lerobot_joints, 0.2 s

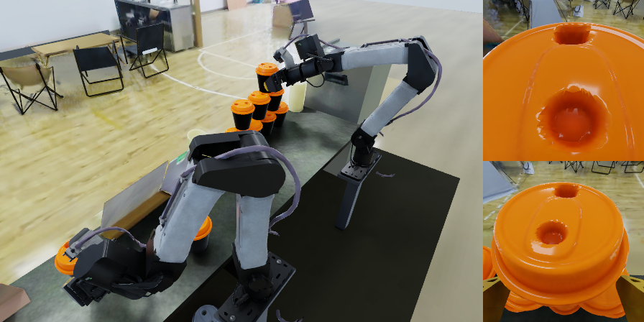R joints 6 67 50 -13 3 1, 377 -278 239, 87 4 -49, 5 -100 1, 93. L joints 54 89 27 29 39 20, 291 540 93, 89 17 -43, 20 -98 3, 71. Camera -196 606 663, 51 -61 -61, -77 -64 0
{"right_j1.pos": 5.9, "right_j2.pos": 66.7, "right_j3.pos": 50.2, "right_j4.pos": -12.8, "right_j5.pos": 3.2, "right_j6.pos": 1.1, "right_grip.pos": 99, "left_j1.pos": 54.3, "left_j2.pos": 89.2, "left_j3.pos": 27.4, "left_j4.pos": 29.0, "left_j5.pos": 38.9, "left_j6.pos": 19.6, "left_grip.pos": 75}

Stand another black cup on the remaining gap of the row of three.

{"right_j1.pos": 6.7, "right_j2.pos": 61.6, "right_j3.pos": 53.6, "right_j4.pos": -18.8, "right_j5.pos": 3.9, "right_j6.pos": 1.5, "right_grip.pos": 100, "left_j1.pos": 58.1, "left_j2.pos": 72.0, "left_j3.pos": 22.5, "left_j4.pos": 13.7, "left_j5.pos": 47.4, "left_j6.pos": 26.9, "left_grip.pos": 73}
